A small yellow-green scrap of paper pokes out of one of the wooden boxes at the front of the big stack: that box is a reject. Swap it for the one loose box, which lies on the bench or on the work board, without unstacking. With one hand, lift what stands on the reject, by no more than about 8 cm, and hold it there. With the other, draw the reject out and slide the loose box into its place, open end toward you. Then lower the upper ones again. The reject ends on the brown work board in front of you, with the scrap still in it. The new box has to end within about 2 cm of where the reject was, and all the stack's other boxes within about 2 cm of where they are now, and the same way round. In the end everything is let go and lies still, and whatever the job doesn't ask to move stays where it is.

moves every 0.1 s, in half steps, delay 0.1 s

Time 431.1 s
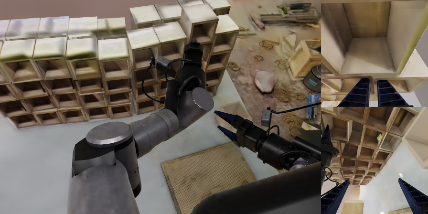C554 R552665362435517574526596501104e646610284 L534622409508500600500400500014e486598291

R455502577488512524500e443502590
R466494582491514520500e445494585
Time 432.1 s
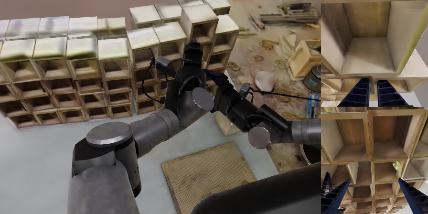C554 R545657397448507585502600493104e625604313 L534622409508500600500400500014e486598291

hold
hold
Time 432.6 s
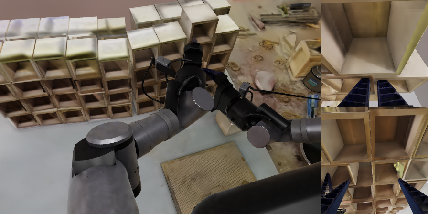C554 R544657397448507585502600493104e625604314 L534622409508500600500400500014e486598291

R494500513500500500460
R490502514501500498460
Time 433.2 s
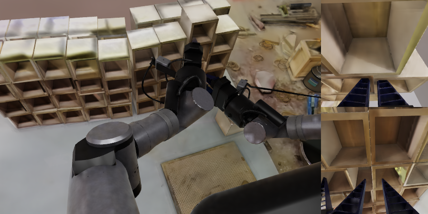C554 R543657401448507585502600493033e620604315 L534622409508500600500400500014e486598291

R463502552
R469496548
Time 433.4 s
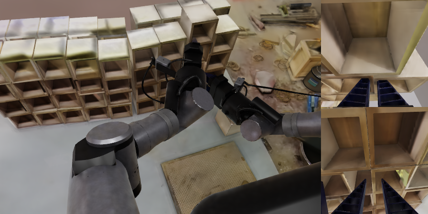C554 R539657406448507585501600492033e615605316 L534622409508500600500400500014e486598291

R486498529
R493502517
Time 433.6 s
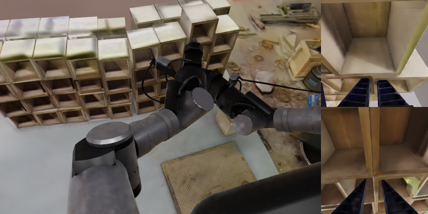C554 R538657409448507585501600493033e611605317 L534622409508500600500400500014e486598291

R494502507501498498467
R498500501501498498467
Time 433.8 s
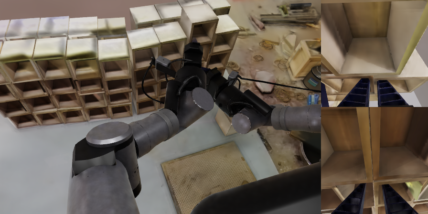C554 R537657410448507585502600493019e610605317 L534622409508500600500400500014e486598291

R500502500500500500481
R500502500500500500494
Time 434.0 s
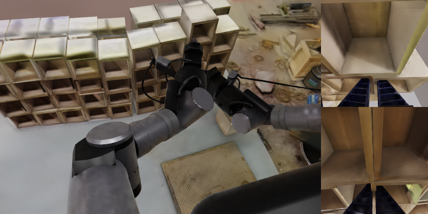C554 R537657411448506585502600494007e609604318 L534622409508500600500400500014e486598291

R501504498500500500494
R501504498500500500494
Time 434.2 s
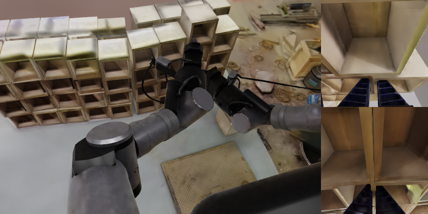C554 R537657411448506585501600494007e609605317 L534622409508500600500400500014e486598291

R502496492
R504488485
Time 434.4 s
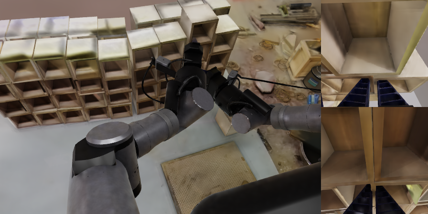C554 R537656410448506585502600494007e611604317 L534622409508500600500400500014e486598291

R510490461
R516492440
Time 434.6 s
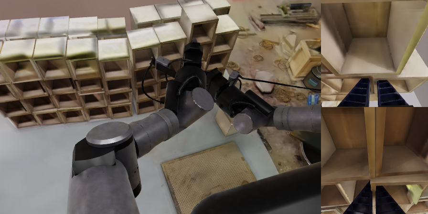C554 R538656407448507585503600494007e615604317 L534622409508500600500400500014e486598291

R516496438
R516494440
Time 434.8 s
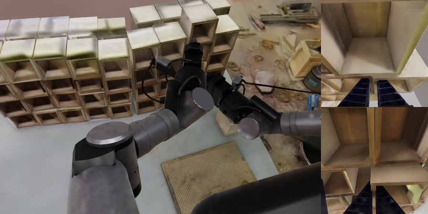C554 R540656400448507585503600493007e621604315 L534622409508500600500400500014e486598291

R515492444
R513494450
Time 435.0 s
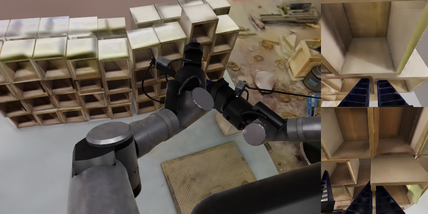C554 R541656394447507585502600493007e625604313 L534622409508500600500400500014e486598291

R510494463
R511470466
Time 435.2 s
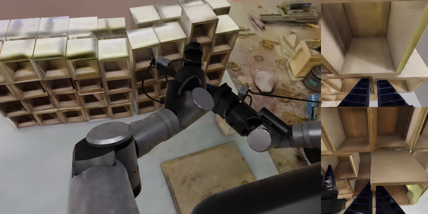C554 R542655390447507585502600493007e628604312 L534622409508500600500400500014e486598291

R512446462
R506456479
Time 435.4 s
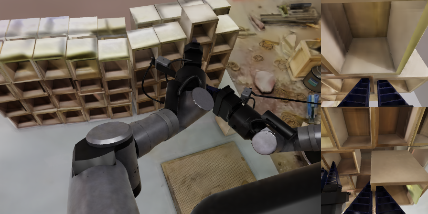C554 R544651386448507585503600493007e632603311 L534622409508500600500400500014e486598291

R498482493
R499494502
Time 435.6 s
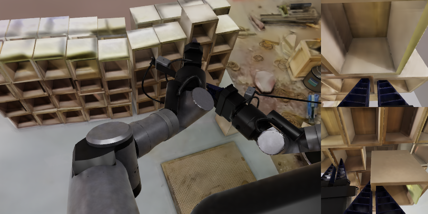C554 R544649385447507585502600493007e634602311 L534622409508500600500400500014e486598291

R501494502
R501494502
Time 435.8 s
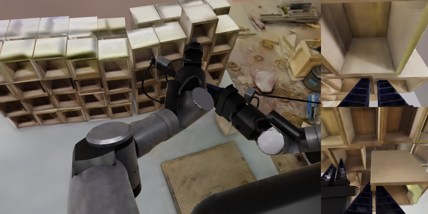C554 R544649385447507585502600493007e634602311 L534622409508500600500400500014e486598291

R501496502
hold
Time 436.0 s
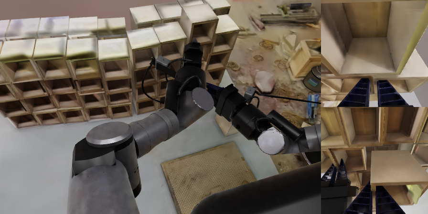C554 R544649385448506585502600494007e634602311 L534622409508500600500400500014e486598291

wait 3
R501500498e501500498
R498498493502498501494e503504495
R497498487503496503494e505508489
R497500479502494507494e507512483
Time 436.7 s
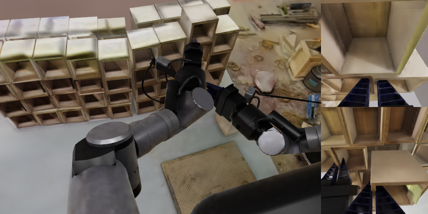C554 R544648384446504584500600495007e635602310 L534622409508500600500400500014e486598291

R497502470502494507494e509518475
R497502464504494507494e508520469
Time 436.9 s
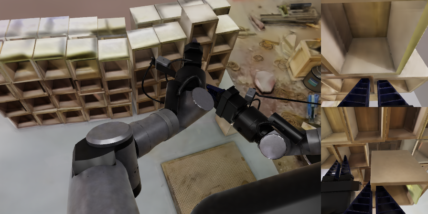C554 R543648381444502583498600497007e635604307 L534622409508500600500400500014e486598291

R499502458504492509494e509522465
R500504452504490509494e511522459
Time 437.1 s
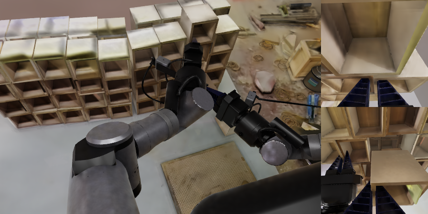C554 R543647376441498581494600499007e637606304 L534622409508500600500400500014e486598291

R503508449504490507494e512524456
R505512443505490505494e511524451
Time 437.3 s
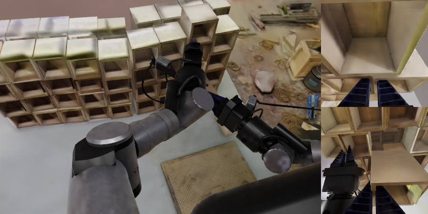C554 R543647371438494578491600500007e638608299 L534622409508500600500400500014e486598291

R508516438505488505494e512522447
R510522432503488503494e513520443
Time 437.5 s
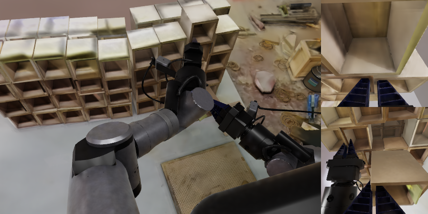C554 R543648364434491575489599502007e639610294 L534622409508500600500400500014e486598291

R510528430502488499494e513518441
R511530428501488498494e511514441
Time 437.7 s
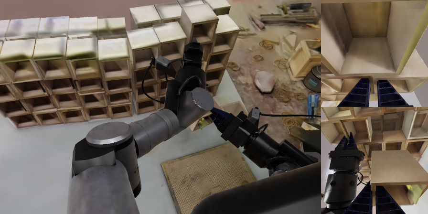C554 R543650356430490571489599503007e641612288 L534622409508500600500400500014e486598291

R515534429499488498494e511512441
R515540427499488496494e509510442
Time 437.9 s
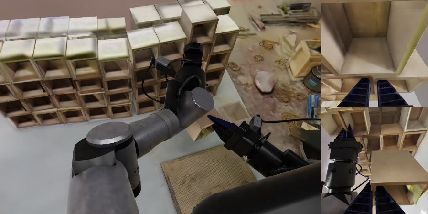C554 R544653349427490567489599503007e642613282 L534622409508500600500400500014e486598291

R515544427498490491494e509506444
R515544427496490491494e510502445
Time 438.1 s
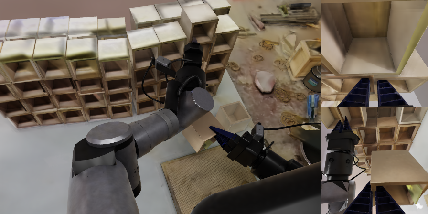C554 R546657341424492564492600503007e643614277 L534622409508500600500400500014e486598291

R516542432496490491494e507500448
R516542438494490490494e506500452
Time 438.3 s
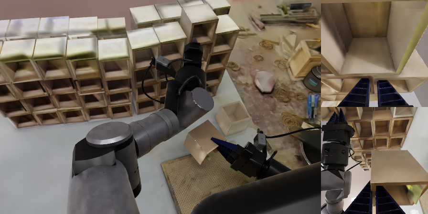C554 R547661333420495560495600501007e644614271 L534622409508500600500400500014e486598291

R517540444494492490494e505498458
R515536452496494491494e503498464
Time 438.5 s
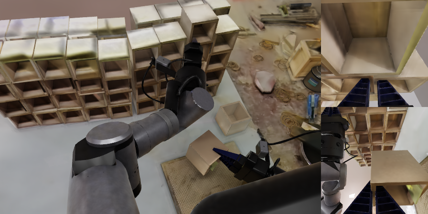C554 R549665327418499558499600500007e644614267 L534622409508500600500400500014e486598291

R513530460496496493494e501498471
R510524472495498495494e501498480
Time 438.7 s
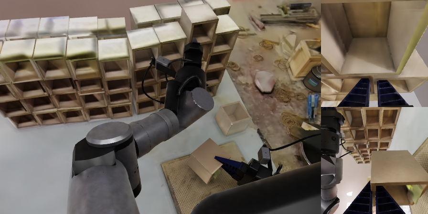C554 R550668323417502556502600498007e645614264 L534622409508500600500400500014e486598291

R507514483e501500488
R502506492e500500494
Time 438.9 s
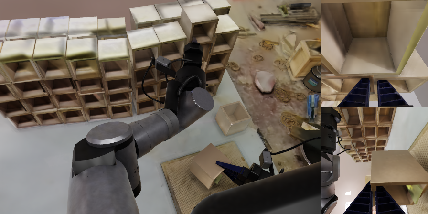C554 R551670321417504555503600497007e645613263 L534622409508500600500400500014e486598291

hold
hold
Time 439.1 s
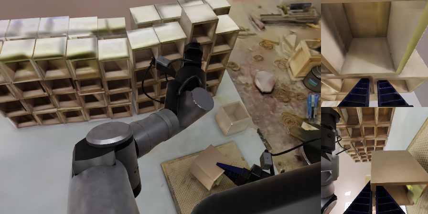C554 R551670321417504556503600497007e645613262 L534622409508500600500400500014e486598291

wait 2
R500510500
R500516500
R498516499
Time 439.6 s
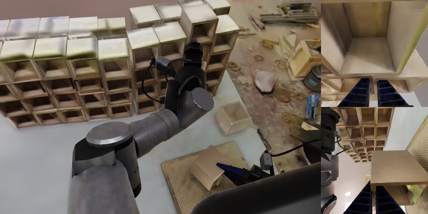C554 R551672321417504556503600497007e644614263 L534622409508500600500400500014e486598291

R498512499
R498512499
